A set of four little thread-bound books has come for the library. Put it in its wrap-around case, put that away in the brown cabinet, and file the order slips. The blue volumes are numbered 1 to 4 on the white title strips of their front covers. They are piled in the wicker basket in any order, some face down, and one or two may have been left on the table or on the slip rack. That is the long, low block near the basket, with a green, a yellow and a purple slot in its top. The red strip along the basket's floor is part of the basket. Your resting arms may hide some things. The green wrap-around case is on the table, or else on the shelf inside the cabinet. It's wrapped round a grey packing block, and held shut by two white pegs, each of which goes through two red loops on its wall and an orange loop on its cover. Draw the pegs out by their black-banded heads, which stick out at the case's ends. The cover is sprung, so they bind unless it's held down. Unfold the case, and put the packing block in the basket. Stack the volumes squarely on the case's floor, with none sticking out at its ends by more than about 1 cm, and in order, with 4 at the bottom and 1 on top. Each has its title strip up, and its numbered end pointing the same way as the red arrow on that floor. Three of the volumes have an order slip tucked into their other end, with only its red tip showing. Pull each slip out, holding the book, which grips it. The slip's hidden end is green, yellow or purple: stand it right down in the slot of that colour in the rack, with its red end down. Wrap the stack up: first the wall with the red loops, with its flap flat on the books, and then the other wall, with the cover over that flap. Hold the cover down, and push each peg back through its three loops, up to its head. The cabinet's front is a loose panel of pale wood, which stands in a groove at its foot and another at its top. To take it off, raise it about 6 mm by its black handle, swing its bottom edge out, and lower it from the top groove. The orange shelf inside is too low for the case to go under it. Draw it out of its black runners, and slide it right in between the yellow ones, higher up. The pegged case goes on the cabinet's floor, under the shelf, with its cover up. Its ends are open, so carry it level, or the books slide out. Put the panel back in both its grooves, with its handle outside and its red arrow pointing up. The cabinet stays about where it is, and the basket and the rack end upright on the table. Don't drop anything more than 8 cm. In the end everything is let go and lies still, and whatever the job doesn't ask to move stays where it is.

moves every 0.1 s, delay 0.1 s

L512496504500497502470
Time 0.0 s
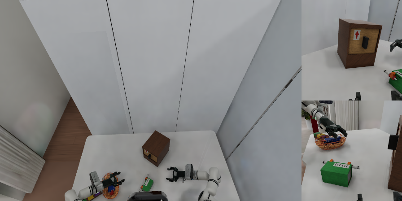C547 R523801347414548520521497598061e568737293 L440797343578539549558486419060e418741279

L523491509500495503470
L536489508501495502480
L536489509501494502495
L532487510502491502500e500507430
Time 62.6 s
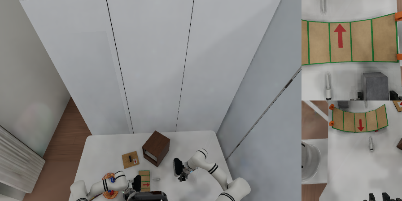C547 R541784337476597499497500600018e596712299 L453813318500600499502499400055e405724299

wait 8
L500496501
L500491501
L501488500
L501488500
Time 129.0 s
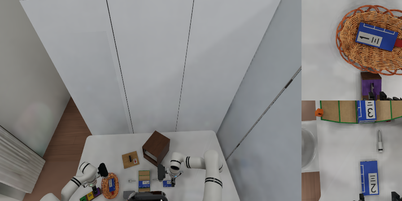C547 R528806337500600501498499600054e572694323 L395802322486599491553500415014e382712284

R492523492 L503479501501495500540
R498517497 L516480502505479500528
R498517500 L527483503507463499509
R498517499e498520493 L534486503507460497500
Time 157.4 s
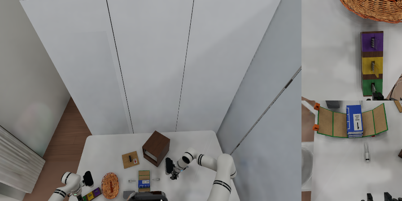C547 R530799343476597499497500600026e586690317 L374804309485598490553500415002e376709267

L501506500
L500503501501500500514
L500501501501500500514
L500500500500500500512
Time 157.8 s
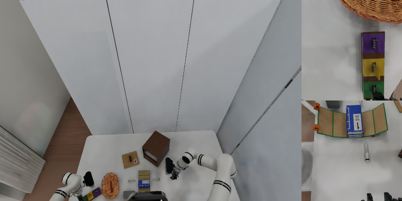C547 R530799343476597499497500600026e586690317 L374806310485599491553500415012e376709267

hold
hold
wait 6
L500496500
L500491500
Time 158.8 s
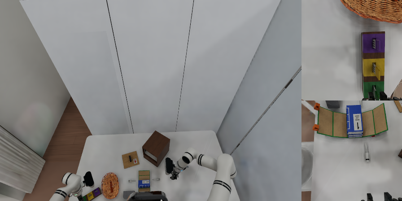C547 R530799343476597499497500600026e586690317 L374805309485598491553500415015e376709267

L500488500
L500488500
L505484500500501500539
L511480501500503500539
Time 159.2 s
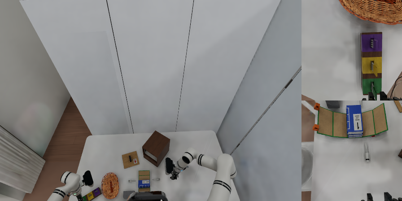C547 R530799343476597499497500600026e586690317 L375800310485598491552500415027e375707268

L536481505501508497527
L557485508501512496508
L569487509501515494500
L569488509501516495500
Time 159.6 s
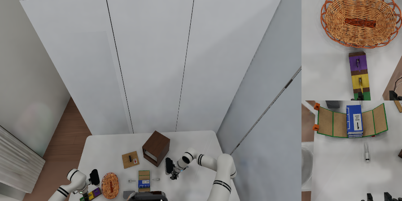C547 R530799343476597499497500600026e586690317 L394793312489599494540499408053e377707273

L568488509502515495500
L569487509502515495500
L569487509502515495500
L571487509502516495500
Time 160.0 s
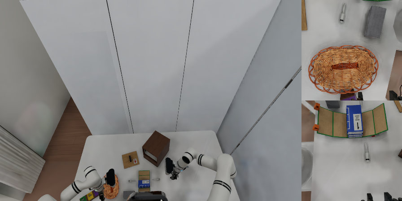C547 R530799343476597499497500600026e586690317 L421788315494600497521499402053e384711287

L568490509502515495500
L566492508502515495500
L541505505501509497500
L517517502500504499500
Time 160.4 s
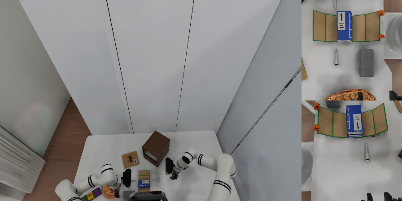C547 R530799343476597499497500600026e586690317 L445786318500600500503500400053e395715299

L502514500
L502505499
hold
hold
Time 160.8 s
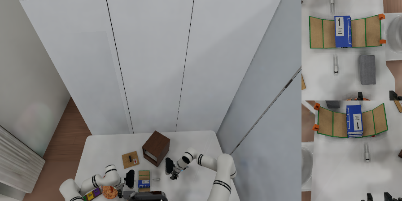C547 R530799343476597499497500600026e586690317 L445790318499600500503500400053e398718300

hold
L506511500
L510522500
L518537499
L523548500
L519538499
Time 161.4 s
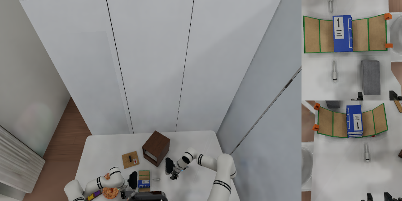C547 R530799343476597499497500600026e586690317 L450804318499600500503500400053e402722298

L511524499
L504518500
L501518499
L501511499500500499474
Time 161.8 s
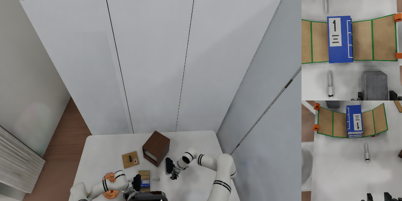C547 R530799343476597499497500600026e586690317 L453812318499600500503500400053e405727297

L501504499500500499474
L500500500500500500482
L500500500500500500488
L500500500500500500488
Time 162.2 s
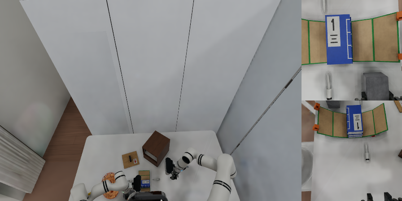C547 R530799343476597499497500600026e586690317 L453813318500600500502500400040e405727296

L500500500500500500488
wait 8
L500498500
L500495500
L500493500
L500493501
L500484501
L500474501
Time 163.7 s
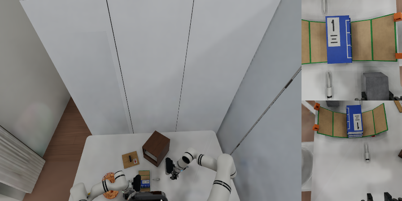C547 R530799343476597499497500600026e586690317 L453810318500600499503499400040e405725297

L500456502
L498443501501499500490
L487453507501482500490
L475468511500465501490
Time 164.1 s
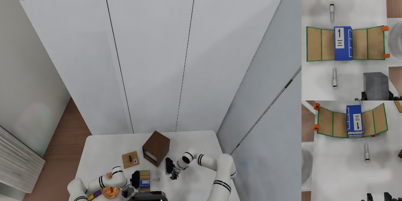C547 R530799343476597499497500600026e586690317 L452791319501600500514500401040e403721300

L466485514500456501490
L466496513500453500490
L464501513499450501490
L464501514499450501490e485497489
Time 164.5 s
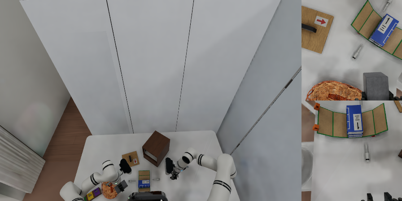C547 R530799343476597499497500600026e586690317 L439787325500600501574500433040e398720297

L465500514499451500490e485495490
L465499515500451500490
L466503514500452500490
L467507513500454500490
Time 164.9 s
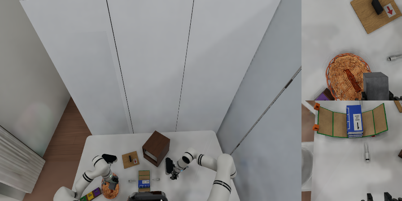C547 R530799343476597499497500600026e586690317 L425787332500600500600500499040e394720293

L479525508500471500490
L492541503500488500490
L500545498499497500490
L501542499
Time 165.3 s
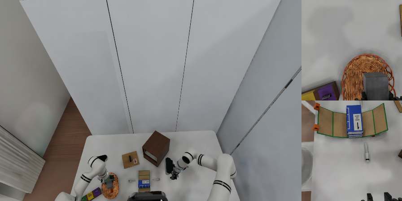C547 R530799343476597499497500600026e586690317 L419801334499600500597501526040e395724289

L502530500
L502519500
L501508501500500499514
L500503499500500499514
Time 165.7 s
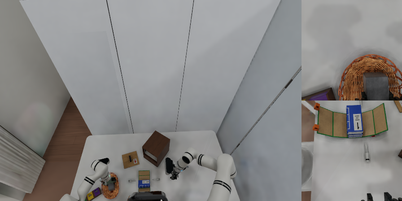C547 R530799343476597499497500600026e586690317 L420809334500600500597500526041e397728287

L500500499500500500511
hold
hold
hold
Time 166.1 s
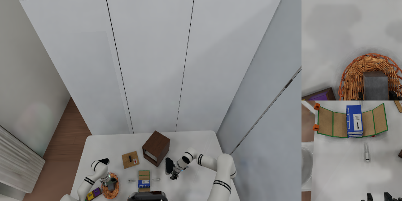C547 R530799343476597499497500600026e586690317 L420809334500600500597500526052e397728287

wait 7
L500495500
L500490500
L500488501
L500488501
L501483501
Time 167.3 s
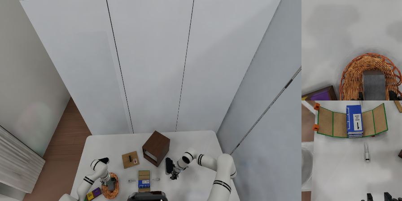C547 R530799343476597499497500600026e586690317 L420805334500600500597501526052e397726288

L502478501500501499500
L521485511501519497460
L540493520502535495460
L554500525503541493460
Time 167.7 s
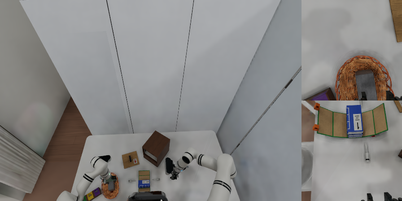C547 R530799343476597499497500600026e586690317 L427800337503600500600497500021e398724293

L555503525503543493479
L556504525504543494494
L557503526505543493500
L557504525506543493500
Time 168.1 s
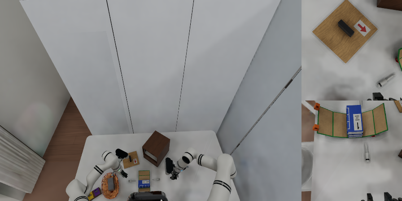C547 R530799343476597499497500600026e586690317 L449801347512599501579491439000e408720304

L556504525507542493500
L557503525508542493500
L557503525509541494500
L550509520508535495500
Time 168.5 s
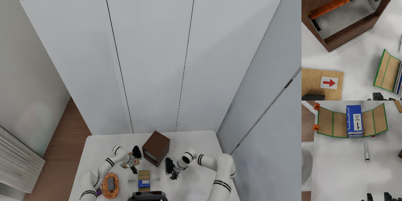C547 R530799343476597499497500600026e586690317 L470803358521598501527495404000e422717312

L543515514506528495500
L524522505503514497500
L512525500501503498500
L503515494
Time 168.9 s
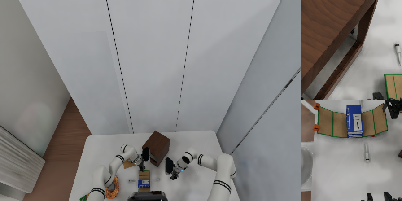C547 R530799343476597499497500600026e586690317 L480812361526597501502500400000e434715315

L503501492
L502492486
L495490481500500500500
L495493477500500497500
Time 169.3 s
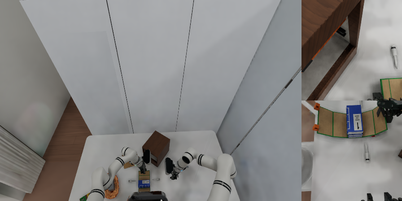C547 R530799343476597499497500600026e586690317 L483809356527596501502501400000e430719312

L494497477499500495500
L494499475499499493500
L497498475500499492500
L496500475499499492500
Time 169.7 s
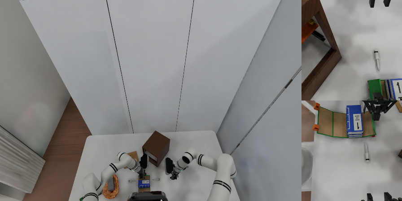C547 R530799343476597499497500600026e586690317 L482807346536593501501501400000e418724305

L496500476499499492500
L497502477500499492500
L497505478500499493500
L497508486499499496500
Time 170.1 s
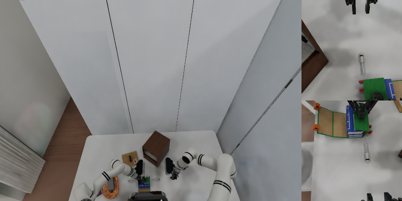C547 R530799343476597499497500600026e586690317 L482807337546589501501501400000e410729297

L498509494
L499497498
L498489496
L499483479500500503500
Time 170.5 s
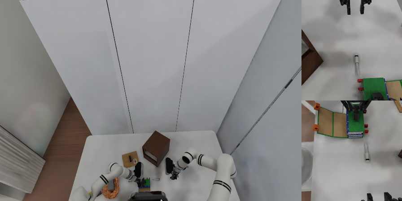C547 R530799343476597499497500600026e586690317 L482806335547588501502500400000e408730293

L500482463500500505500
L500487451500501506500
L498492452500500507500
L498501451500500507500
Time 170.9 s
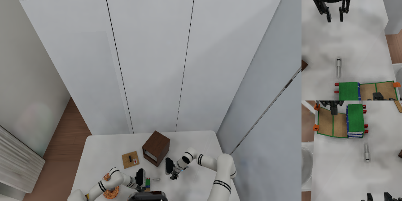C547 R530799343476597499497500600026e586690317 L482800317540592501503500400000e405732289

L500506452500501507500
L500517464500500505500
L502524478500500503500
L500530491
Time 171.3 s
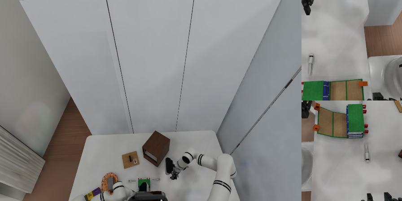C547 R530799343476597499497500600026e586690317 L482806302532595501502500400000e407735283

L501531499
L500517509e499498504
L500501515e499494513
L501487519
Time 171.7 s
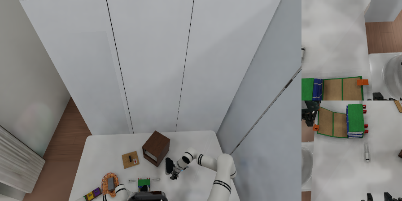C547 R530799343476597499497500600026e586690317 L483813305533595501502500400000e407736283

L499480517
L499478517
L499479520
L499485518
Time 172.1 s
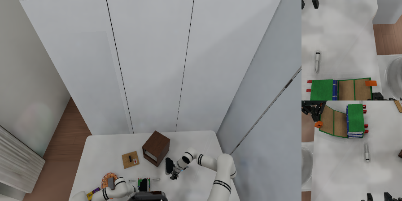C547 R530799343476597499497500600026e586690317 L483804312533595501503500400000e408733289

L499491514
L499494512
L499493513
L499494513
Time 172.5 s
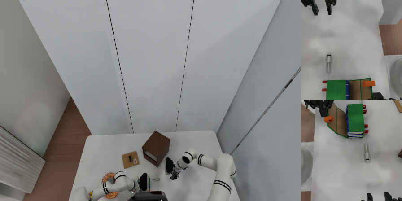C547 R530799343476597499497500600026e586690317 L483801317532595501502500400000e408730294

L499495513
L498495514
L499495514
L499496520
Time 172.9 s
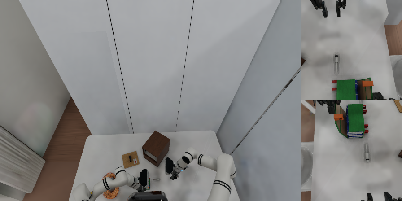C547 R530799343476597499497500600026e586690317 L482799323532595501502500400000e409728298

L499497526
L499504524
L500510518500500499500
L500513513500500493500
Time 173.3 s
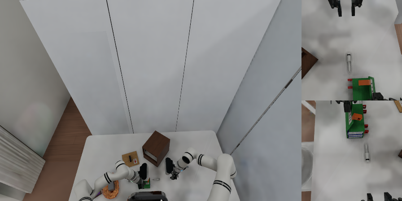C547 R530799343476597499497500600026e586690317 L482801331532595500501500400000e410727300

L499512512500500488500
L494513508499498486500
L493512507500497485500
L492512505499497484500
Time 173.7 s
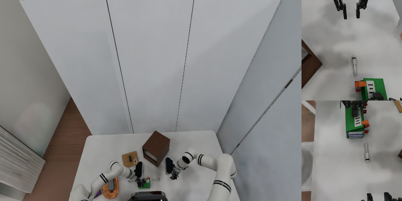C547 R530799343476597499497500600026e586690317 L482805335550586501500501400000e407729294

L492512504499498484500
L494507502499497491500
L498503500498497498500
L498503499
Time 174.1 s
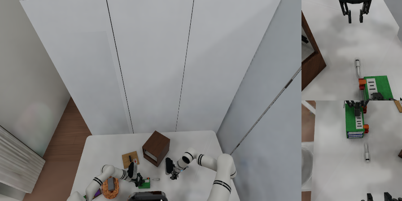C547 R530799343476597499497500600026e586690317 L480806337562578502502500400000e405731289

L497504499
L497503499
L498503499
L498503499
L498503499
R489500500 L498503499
R478500499 L498503499
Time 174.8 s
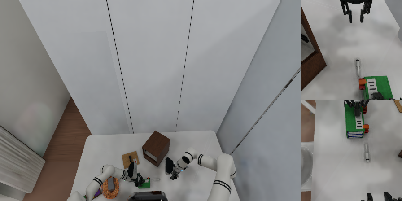C547 R529799344477597499498500600026e584691318 L480806337562578501502500400000e405731289

R470503499 L498503499
R469508498 L498503499
R478514499e486520503 L498503499
R488517498e493523499 L498503499
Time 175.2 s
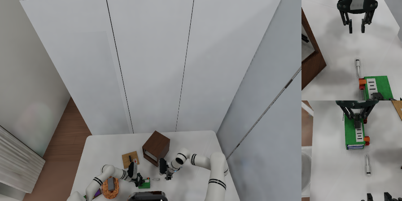C547 R517801344476597500497499600026e579693321 L480806337562578501502500400000e405731289

R499513496 L497503499
R500505496 L498503499
L498503499
L498503499
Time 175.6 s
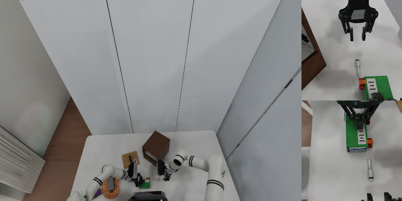C547 R517804343476597499497500600026e576699321 L480806337562578501502500400000e405731289

L498503499
L497503499
L498503499
L498503499
R494507500 L498503499
R487514500 L498503499
R477525498 L498503499
R470532498 L497503499
R476525496 L497503499
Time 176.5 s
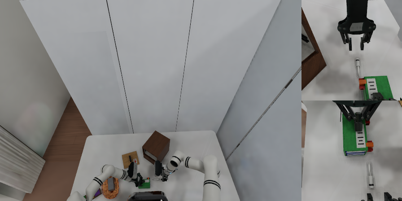C547 R511814344477597500498500600026e571704321 L480806337562578501502500400000e405731289

R485515496e488519495 L498503499
R494511499e495515495 L498503499
R498512497 L497503499
R499507497 L497503499
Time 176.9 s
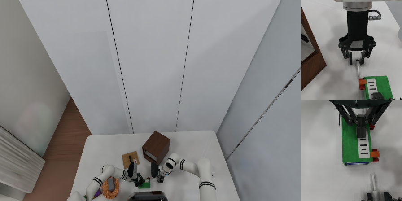C547 R507819343476597499497500600026e566710320 L480806337562578501502500400000e405731289

R499502499 L498503499
L498503499
L498503499
L498503499
L497503499
L497503499
L498503499
R500500499500500500474 L498503499
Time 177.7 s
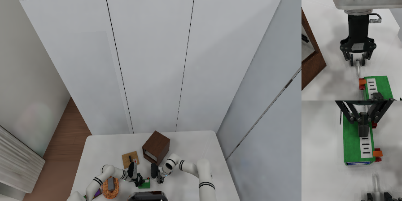C547 R507819343476597499497500600026e565711320 L480806337562578501502500400000e405731289

R500500500500500500474 L497503499
R500500500500500500486 L497503499
R500500500500500500492 L498503499
R500500500500500501492 L498503499
